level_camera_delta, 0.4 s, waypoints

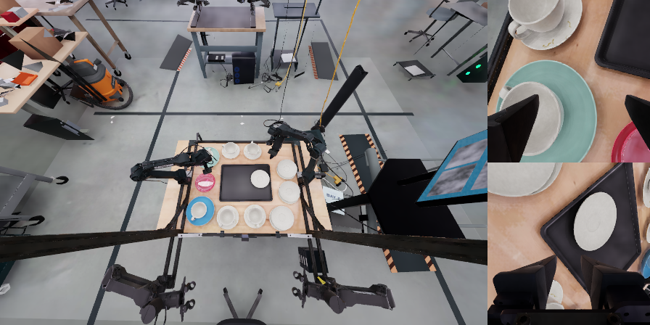R 211 926 460, -27 83 -48, -43 -56 -71, 30. L -254 931 425, 37 84 40, 33 28 -90, 80. Camera 1055, 0 91 41, 100 0 0

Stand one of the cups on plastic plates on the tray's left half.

R500500500500500500501 L474510524486487524500
